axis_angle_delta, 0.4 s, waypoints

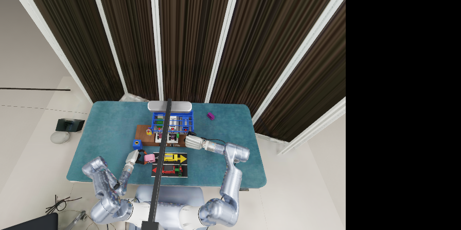R 466 -126 219, 60 6 -80, -10 99 -1, 16, tips -19 99 102, -38 115 130, -34 77 77, -48 82 64, -65 80 58. L 364 177 57, 18 -79 -59, 98 21 0, 55, tips -4 90 126, 11 134 149, 13 82 72, 32 78 72, 49 80 66. Camera -93 -35 1273, 56 3 -82, 5 -100 0

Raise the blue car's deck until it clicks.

right position: 0.0 0.0 1.3; rotation: 0.66 -0.74 0.10 1.1; gripper: 0.3; index: 0.0 0.0 0.0
left position: 0.0 0.0 0.0; rotation: 0.27 -0.13 -0.95 0.6; gripper: 6.1; thumb: 0.0 0.1 -0.1
